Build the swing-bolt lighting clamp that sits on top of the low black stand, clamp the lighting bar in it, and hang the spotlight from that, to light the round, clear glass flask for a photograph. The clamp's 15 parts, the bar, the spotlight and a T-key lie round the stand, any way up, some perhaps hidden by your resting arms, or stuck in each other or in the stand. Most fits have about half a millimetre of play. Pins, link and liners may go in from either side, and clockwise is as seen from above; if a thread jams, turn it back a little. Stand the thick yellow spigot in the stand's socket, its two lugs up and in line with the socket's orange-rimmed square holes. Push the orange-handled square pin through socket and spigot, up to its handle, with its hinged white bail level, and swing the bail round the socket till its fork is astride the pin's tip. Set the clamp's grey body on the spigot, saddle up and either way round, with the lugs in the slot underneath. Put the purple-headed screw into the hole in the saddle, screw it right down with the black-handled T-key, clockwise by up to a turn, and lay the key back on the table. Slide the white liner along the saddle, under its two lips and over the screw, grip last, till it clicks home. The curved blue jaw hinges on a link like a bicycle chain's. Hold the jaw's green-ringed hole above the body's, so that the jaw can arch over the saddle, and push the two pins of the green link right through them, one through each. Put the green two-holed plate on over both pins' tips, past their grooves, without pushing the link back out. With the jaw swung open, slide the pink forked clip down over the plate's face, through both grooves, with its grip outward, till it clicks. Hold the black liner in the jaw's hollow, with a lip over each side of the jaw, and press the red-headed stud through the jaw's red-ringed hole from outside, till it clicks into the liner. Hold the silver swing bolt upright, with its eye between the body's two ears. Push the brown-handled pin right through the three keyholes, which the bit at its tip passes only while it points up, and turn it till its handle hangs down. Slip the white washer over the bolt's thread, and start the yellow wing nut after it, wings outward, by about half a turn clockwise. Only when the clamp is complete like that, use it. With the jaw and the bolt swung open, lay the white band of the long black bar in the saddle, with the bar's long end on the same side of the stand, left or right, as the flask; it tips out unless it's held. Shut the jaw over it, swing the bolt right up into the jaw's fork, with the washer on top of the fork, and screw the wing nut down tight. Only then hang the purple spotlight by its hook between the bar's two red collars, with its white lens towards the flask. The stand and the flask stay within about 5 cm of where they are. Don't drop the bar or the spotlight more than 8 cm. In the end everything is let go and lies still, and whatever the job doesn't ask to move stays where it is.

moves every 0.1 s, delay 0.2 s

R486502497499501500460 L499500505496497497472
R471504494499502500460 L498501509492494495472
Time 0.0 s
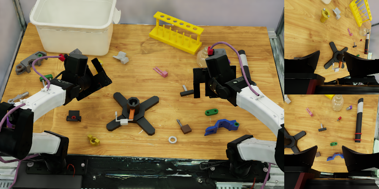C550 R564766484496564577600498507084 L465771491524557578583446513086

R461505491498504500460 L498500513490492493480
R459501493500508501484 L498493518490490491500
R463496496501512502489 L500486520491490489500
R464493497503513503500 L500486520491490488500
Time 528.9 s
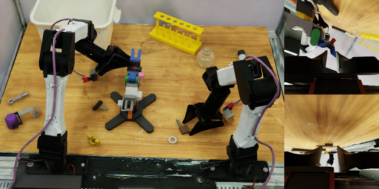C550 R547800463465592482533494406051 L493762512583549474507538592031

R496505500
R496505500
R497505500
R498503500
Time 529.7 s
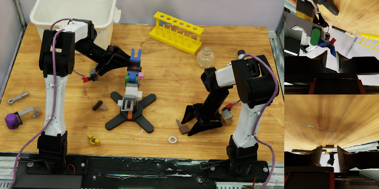C550 R546802463465592482532494406051 L493762512583549474507538592031

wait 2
R500500499500500500460 L493500501
R500500499500500500460 L488498502
R500500499500500500460 L487498502
R501500500500500500470 L484497504
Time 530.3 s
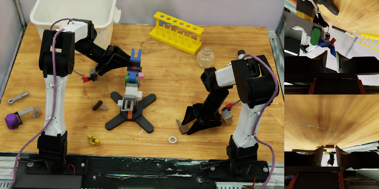C550 R546802463465592482532494406030 L492762511583549474507538592031

R501500500500500500470 L485496505
R500500500500500500470 L486496506
L486498505
L487501505
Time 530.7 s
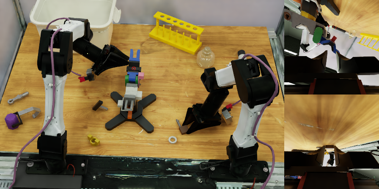C550 R546802463465592482532494406030 L489760512584548474506538592031

L486502505
L488504505
L491506505
L493508504
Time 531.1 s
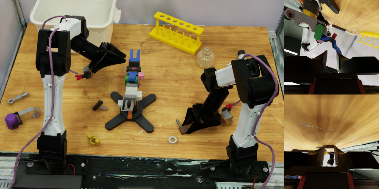C550 R546802463465592482532494406030 L486758512584548475506537593031

L495509504
L495509505
L495509505
L496509505
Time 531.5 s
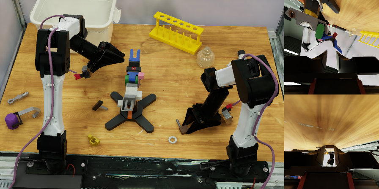C550 R546802463465592482532494406030 L485757512584548475507537593031

L497508502
L499504501
hold
hold
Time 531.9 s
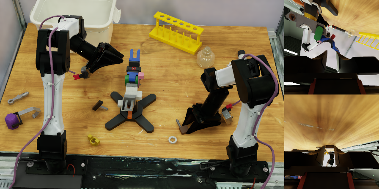C550 R546802463465592482532494406030 L484760513583549474507538592031

hold
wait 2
R500485500 L496503498507503501507
R500471500 L491507495514507502507
R504466505504498496490 L486511493520511503505
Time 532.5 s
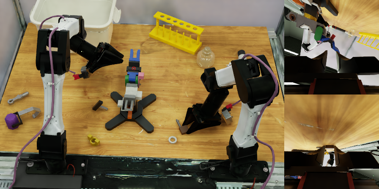C550 R546801463465592481532493406030 L484760513583549474508536593035

R507464513508496492490 L482513492524513504500
R512476518512494486490 L481514491526515504500
R517487519513492481490 L480515490527516505500
R521494520514491479490 L480515489527518505500
